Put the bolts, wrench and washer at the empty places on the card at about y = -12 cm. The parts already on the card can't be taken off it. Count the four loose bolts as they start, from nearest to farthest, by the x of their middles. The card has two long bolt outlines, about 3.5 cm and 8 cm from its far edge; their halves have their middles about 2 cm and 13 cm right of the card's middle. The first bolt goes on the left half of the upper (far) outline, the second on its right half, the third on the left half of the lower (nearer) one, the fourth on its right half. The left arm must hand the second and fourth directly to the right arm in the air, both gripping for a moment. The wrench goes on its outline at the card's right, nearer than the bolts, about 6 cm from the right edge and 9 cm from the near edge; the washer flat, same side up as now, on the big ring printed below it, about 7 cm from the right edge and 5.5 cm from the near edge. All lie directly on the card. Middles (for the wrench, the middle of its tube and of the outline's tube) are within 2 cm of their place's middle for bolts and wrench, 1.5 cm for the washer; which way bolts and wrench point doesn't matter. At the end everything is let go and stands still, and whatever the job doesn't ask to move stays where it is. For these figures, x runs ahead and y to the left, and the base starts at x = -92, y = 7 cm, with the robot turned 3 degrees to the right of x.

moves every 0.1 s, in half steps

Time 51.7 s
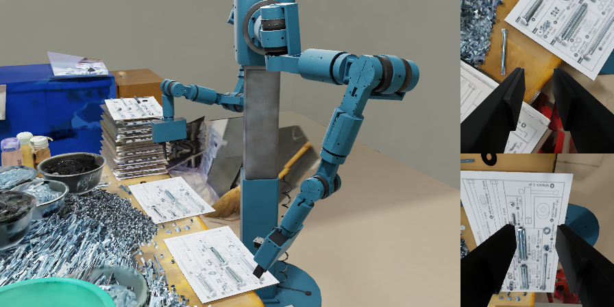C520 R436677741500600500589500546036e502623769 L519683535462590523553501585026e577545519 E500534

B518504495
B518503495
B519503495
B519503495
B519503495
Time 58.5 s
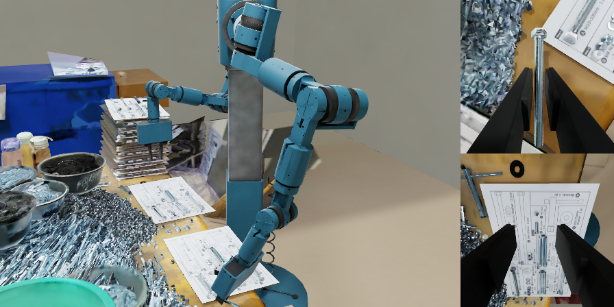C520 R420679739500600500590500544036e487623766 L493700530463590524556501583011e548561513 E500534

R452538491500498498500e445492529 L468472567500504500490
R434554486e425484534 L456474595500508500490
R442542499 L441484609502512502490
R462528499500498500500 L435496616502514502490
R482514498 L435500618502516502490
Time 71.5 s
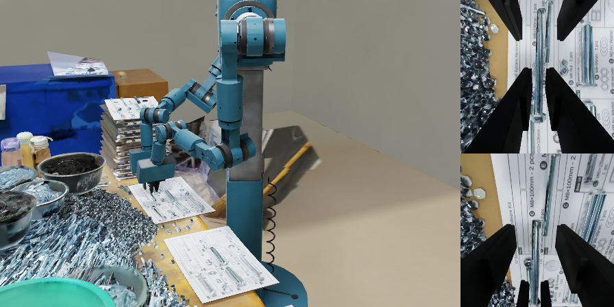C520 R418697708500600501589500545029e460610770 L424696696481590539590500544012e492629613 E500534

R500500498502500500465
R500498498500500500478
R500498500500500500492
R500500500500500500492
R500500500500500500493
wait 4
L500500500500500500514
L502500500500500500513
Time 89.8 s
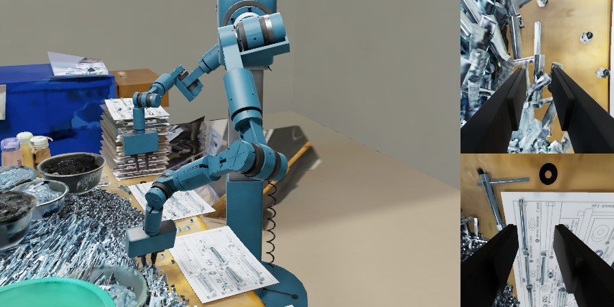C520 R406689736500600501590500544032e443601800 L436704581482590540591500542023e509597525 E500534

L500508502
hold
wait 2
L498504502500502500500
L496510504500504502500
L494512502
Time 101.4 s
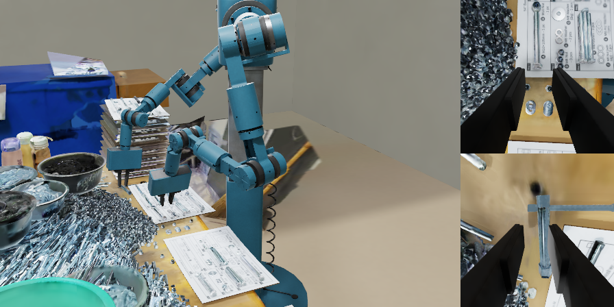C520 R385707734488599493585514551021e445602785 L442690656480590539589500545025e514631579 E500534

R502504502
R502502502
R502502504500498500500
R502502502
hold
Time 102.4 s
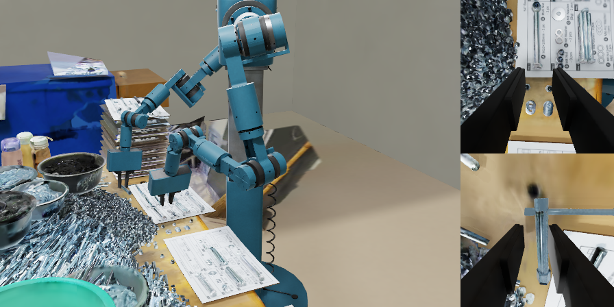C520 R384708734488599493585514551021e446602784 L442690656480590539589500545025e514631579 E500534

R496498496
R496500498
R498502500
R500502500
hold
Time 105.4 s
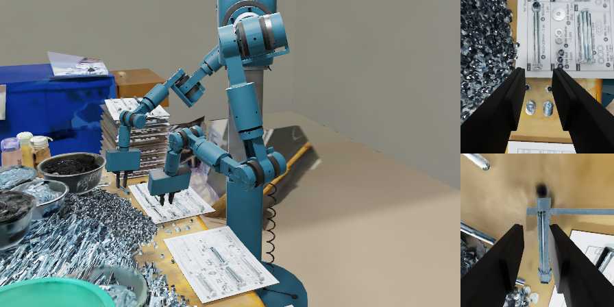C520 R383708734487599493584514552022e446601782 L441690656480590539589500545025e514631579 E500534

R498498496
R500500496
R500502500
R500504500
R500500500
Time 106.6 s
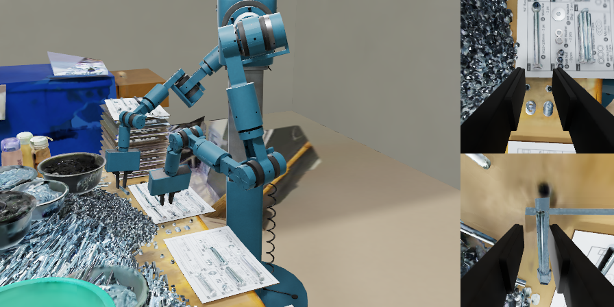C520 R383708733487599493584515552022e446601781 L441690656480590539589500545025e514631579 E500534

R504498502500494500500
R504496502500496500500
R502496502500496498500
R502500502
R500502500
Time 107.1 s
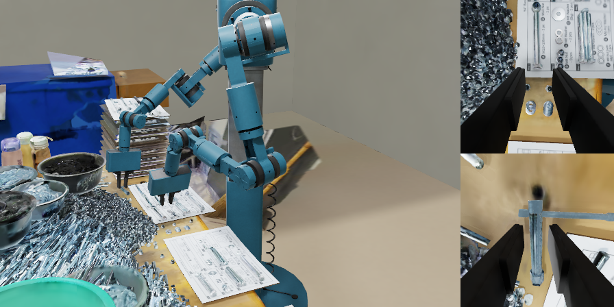C520 R384709734489599493583513555022e446602783 L441690656480590539589500545025e514631579 E500534

R500504500
R500504500
R500504498
R500502498
R500502498e496498506
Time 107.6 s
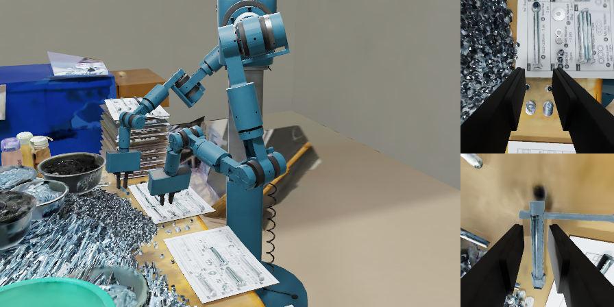C520 R384710734489599493583513555022e446601781 L441690656480590539589500545025e514631579 E500534

R500504500
R500504502
hold
hold
hold
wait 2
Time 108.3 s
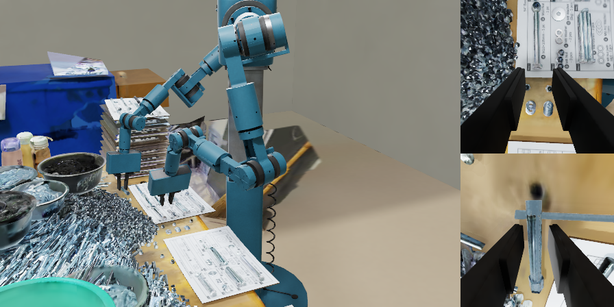C520 R384711734489599493583513555022e446601780 L441690656480590539589500545025e514631579 E500534

R500500500500500502478
R500500500500500500478
R500500502500500500487
R500500500500500502488
R500500498500500500488
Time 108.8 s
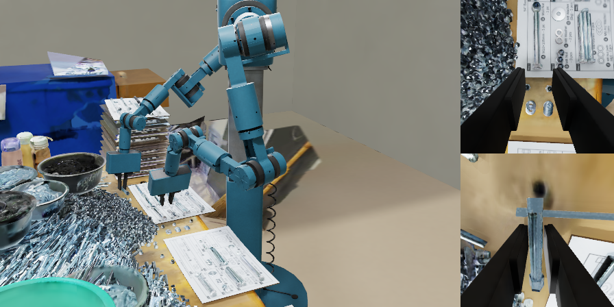C520 R383711734488599493582514555014e445601782 L441690656480590539589500545025e514631579 E500534

R500480500
R500462500
R498458502
R498456502
R498474502
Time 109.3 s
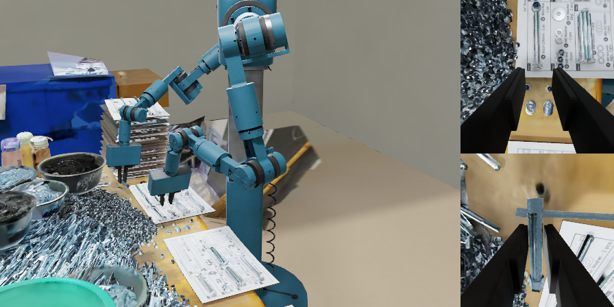C520 R384702734489599493582513555014e443600788 L441690656480590539589500545025e514631579 E500534

R498494502
hold
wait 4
R518492504
R536484507
R568484520500504500490
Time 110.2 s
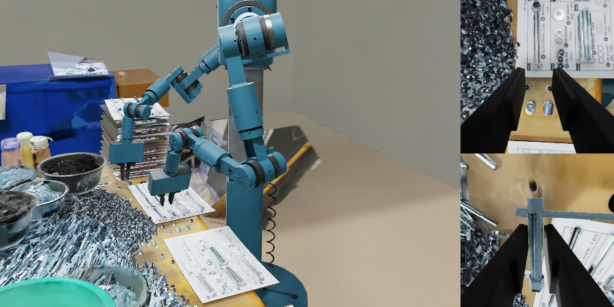C520 R389699735488599493583514554014e445601796 L442690656480590539589500545025e514631579 E500534

R595484526502508502490
R611496533502510502490
R617506531502514502490e576554558
R603518529504512500490e577552538
R593526521502508500490
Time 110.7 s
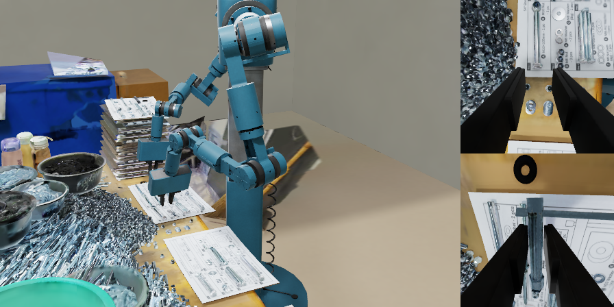C520 R417700742485599497588515545014e459612811 L442690656480590539589500545025e514631579 E500534

R572534516
R556544513
R534536509
R518526504
R508516502
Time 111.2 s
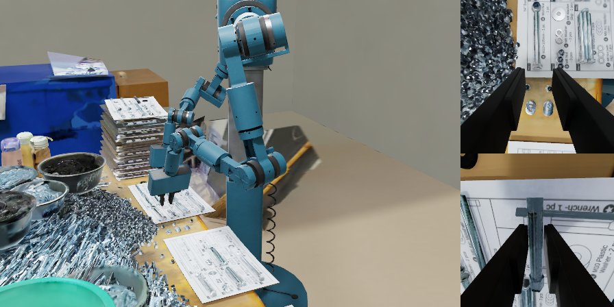C520 R427708745485599497588515544014e468617814 L441690656480590539589500545025e514631579 E500534

R502508502
hold
hold
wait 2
R502500500500500500514
R500500500500500500512
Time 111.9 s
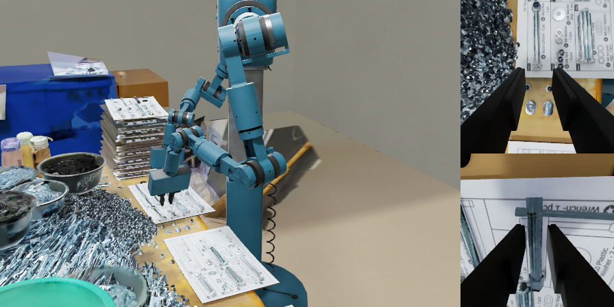C520 R428709745485599497588515544023e468617814 L441690656480590539589500545025e514631579 E500534

R500500500500500500505
hold
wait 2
R498488500
R496476502502502498500
R470466511506510494512
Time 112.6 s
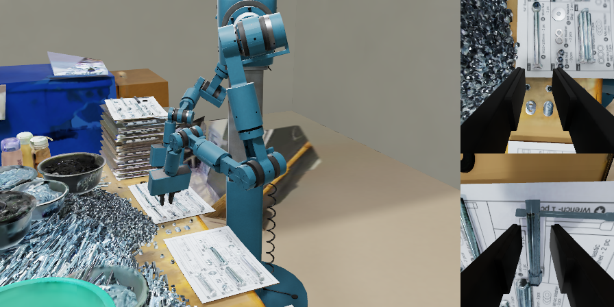C520 R427706746487599500589512543029e466616813 L441690656480590539589500545025e514631579 E500534

R446460519510516492512
R421470524514518490511
R405482530514522488507
R417498524508514494500e461478451
R436512517504506498500e479488462
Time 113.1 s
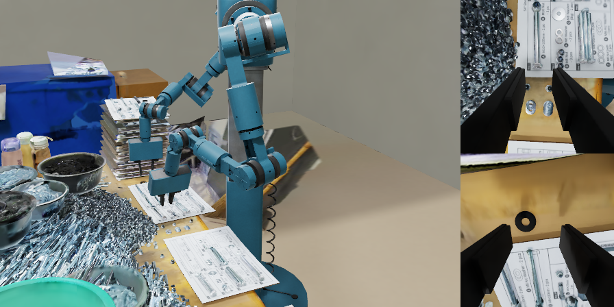C520 R408701753495599511595501530044e454610804 L442690656480590539589500545025e514631579 E500534

R468522509
R486526504
R496522500
R500516500
R500508500
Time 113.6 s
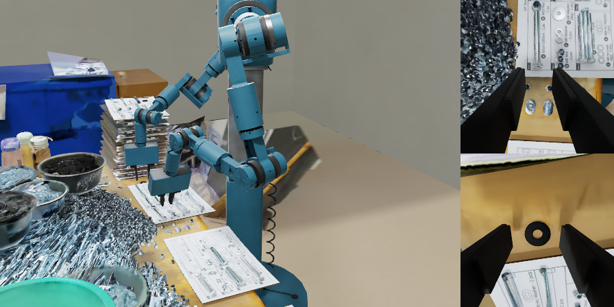C520 R403707754496599512596501528044e453609800 L442690656480590539589500545025e514631579 E500534

hold
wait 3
R502502500
R500504500
R500506500
R502506502
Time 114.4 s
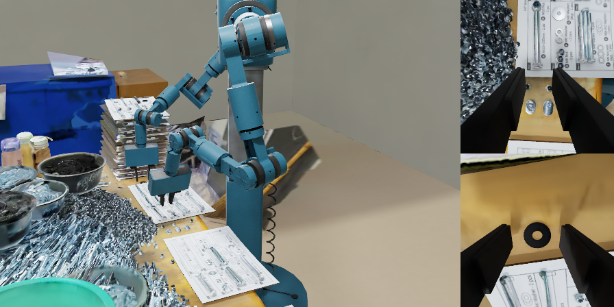C520 R403708754496599512596501529044e453609799 L442690656480590539589500545025e514631579 E500534

R502504502
R500504500
R500504500
R500504502
R500504502
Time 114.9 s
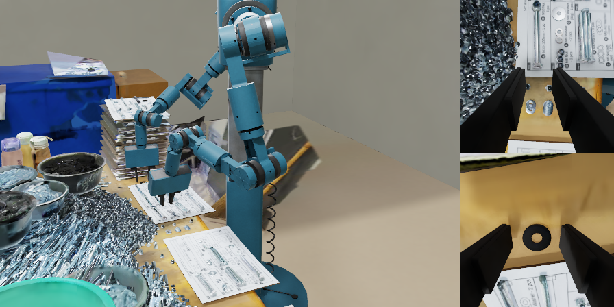C520 R403709755496599512596501529044e453610799 L442690656480590539589500545025e514631579 E500534

R502504500
hold
R500504500
R500504500
R500504500
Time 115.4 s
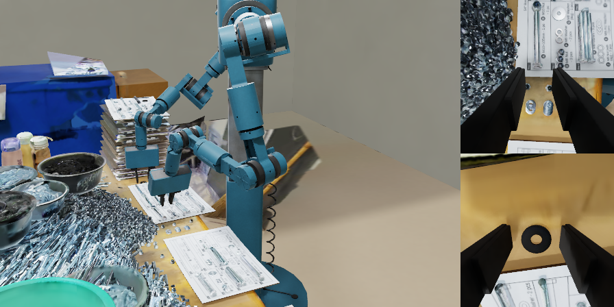C520 R403711755496599512596501529044e453610798 L442690656480590539589500545025e514631579 E500534

R500506500
R500504500
R500504500
hold
hold
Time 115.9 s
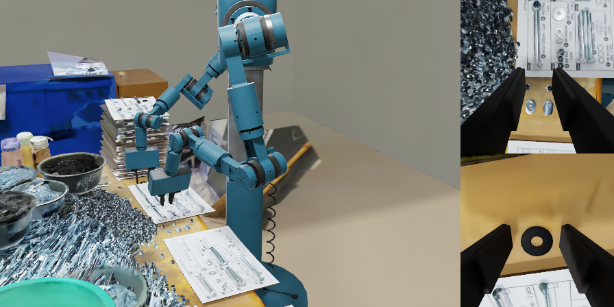C520 R403712754496599512596501529044e453610798 L442690656480590539589500545025e514631579 E500534

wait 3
R500500502
R502502500
R502500500502500500495
R500500502502500500495
R500500500500500500494
R500500500500500500494
R498500500500500500494
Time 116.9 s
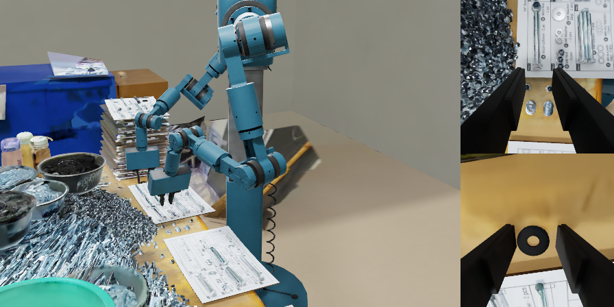C520 R404712755496599512596500529037e454610797 L441690656480590539589500545025e514631579 E500534

R500500498500500500494
R500500500500500500494
R504502500500500498494
R504498500500500500494
R500498500500500500494
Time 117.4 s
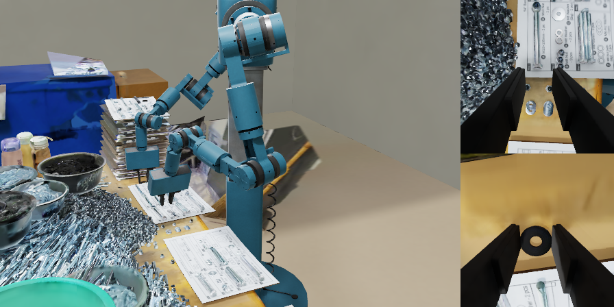C520 R404712754496599512596500529028e454610797 L441690656480590539589500545025e514631579 E500534

R500500500500500500494
R500500500500500500495
R500500500500500500495
R498480498500500500507
R500460500
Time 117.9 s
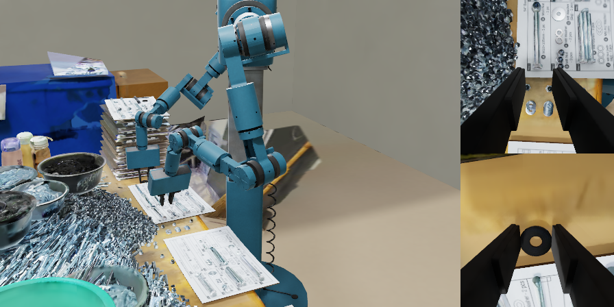C520 R405709754497599512596499529028e453610798 L441690656480590539589500545025e514631579 E500534

R498454502
R498454502
R498476500
R498496500
hold
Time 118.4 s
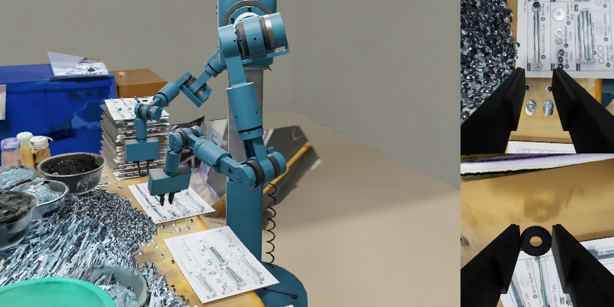C520 R404702754497599512596499529028e453609802 L441690656480590539589500545025e514631579 E500534

hold
R518492494500504500500
R536484489
R554484485498524502500
R566486484500548502500
R564496480500566502500
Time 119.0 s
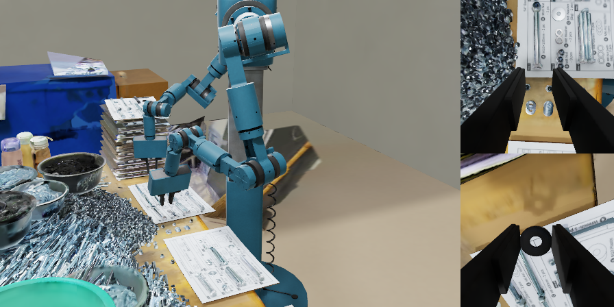C520 R416698752499599514600501500028e459613803 L441690656480590539589500545025e514631579 E500534

R556502481500582504500
R556504481500584502500e565540465
R556504481500584502500e571540462
R559512477500570502500
R558520481500554500500
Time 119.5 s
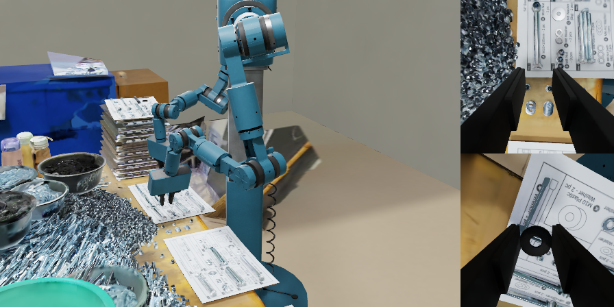C520 R431700747506599513573505431028e474622795 L441690656480590539589500545025e514631579 E500534

R552532483500530500500
R548542485500508500500
R534536491
R522528495
R510518498
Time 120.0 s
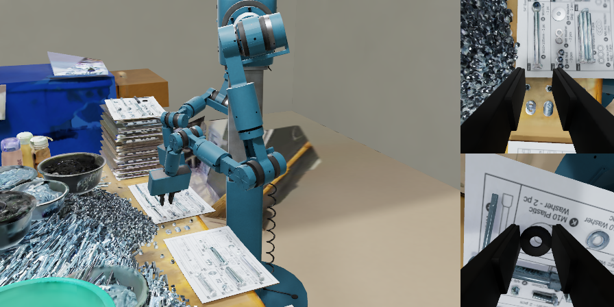C520 R440709745507599512566505425028e482625793 L441690656480590539589500545025e514631579 E500534

R502508500
hold
hold
hold
hold
R500500500500500500514
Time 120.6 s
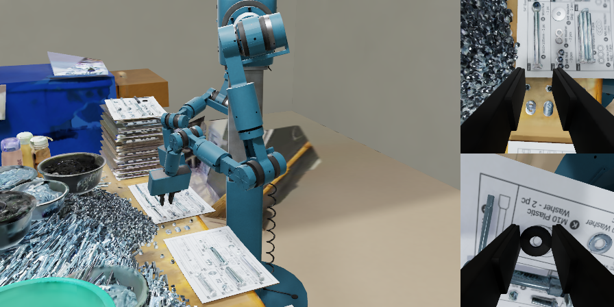C520 R441710745507599512566505425028e482625793 L441690656480590539589500545025e514631579 E500534

R500500500500500500511
hold
hold
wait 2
R500484500
R500468500
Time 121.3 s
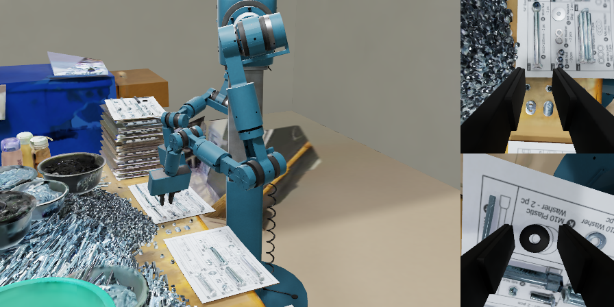C520 R441709744507599512566505425039e482625793 L441690656480590539589500545025e514631579 E500534

R496438496
R492410492
R486396484
R481390478
R482416480
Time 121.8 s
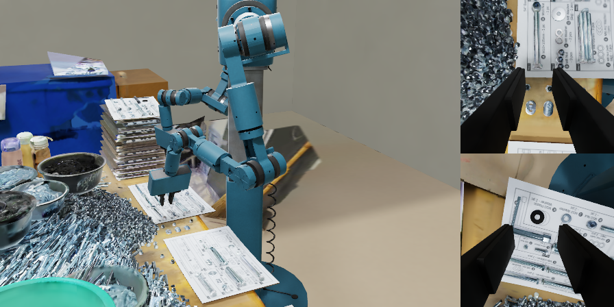C520 R438683742507599513566505425039e477623791 L441690656480590539589500545025e514631579 E500534

R488442486e487492476
R494472494e496498486
R498494496
hold
hold
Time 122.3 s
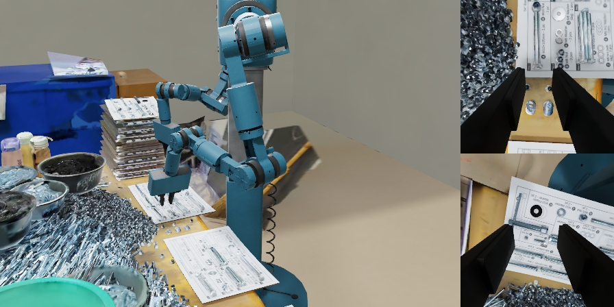C520 R438678740507599512566504425039e475622788 L441690656480590539589500545025e514631579 E500534

hold
hold
hold
hold
hold
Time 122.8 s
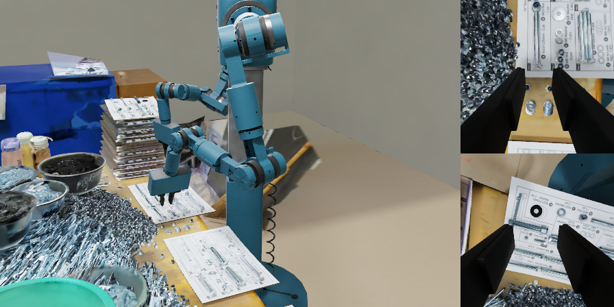C520 R438678740507599512566504425039e475622788 L441690656480590539589500545025e514631579 E500534

hold
hold
hold
hold
hold
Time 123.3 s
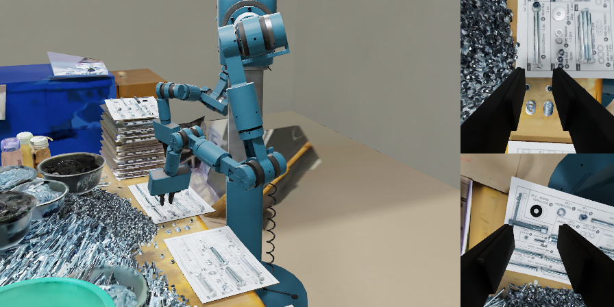C520 R438678740507599512566504425039e475622788 L441690656480590539589500545025e514631579 E500534

done
